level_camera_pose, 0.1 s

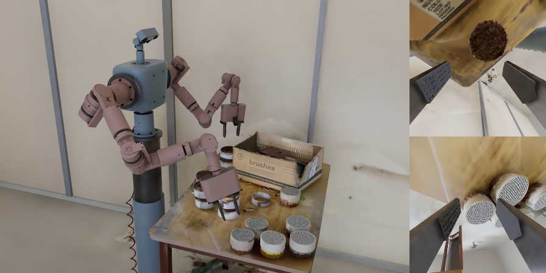R 105 833 1361, 30 95 -12, 92 -25 31, 56. L 157 775 2161, -6 100 0, -91 -6 -40, 82. Camera 953, 0 34 94, 100 0 0
R526708590530595488592475531056 L539694790494600500409494460082

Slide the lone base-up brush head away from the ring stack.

R529710589532594489586476545056
